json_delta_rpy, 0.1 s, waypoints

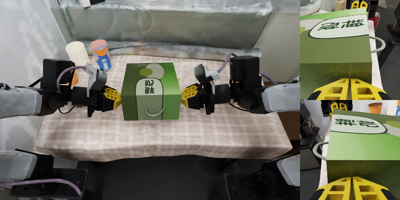R 230 -79 119, 4 97 -25, 99 -8 -14, 0. L 218 115 120, 11 -96 -26, -98 -16 15, 0. Camera -90 6 560, 57 3 -82, 3 -100 -1

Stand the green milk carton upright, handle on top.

{"right": {"position": {"x": 8.0, "y": 14.9, "z": 46.0}, "rotation": {"roll": 2.8, "pitch": -6.2, "yaw": 4.0}}, "left": {"position": {"x": 9.3, "y": -13.4, "z": 46.0}, "rotation": {"roll": -3.3, "pitch": -6.9, "yaw": -5.0}}}
